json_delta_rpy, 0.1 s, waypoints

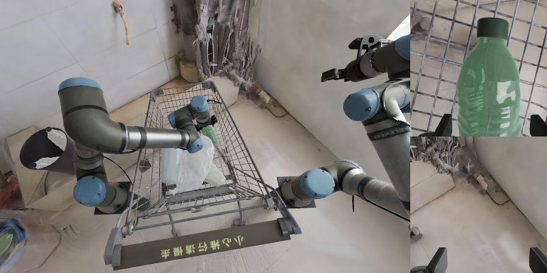R 372 -544 842, 49 -1 -87, -3 -100 0, 87. L 383 -24 442, 13 -10 -99, 38 -92 14, 83. Camera -149 -21 1429, 44 0 -90, -3 -100 -2

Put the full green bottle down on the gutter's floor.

{"left": {"position": {"x": 2.3, "y": -0.5, "z": -14.9}, "rotation": {"roll": 0.1, "pitch": 0.0, "yaw": 0.0}, "grip": 0.91}}
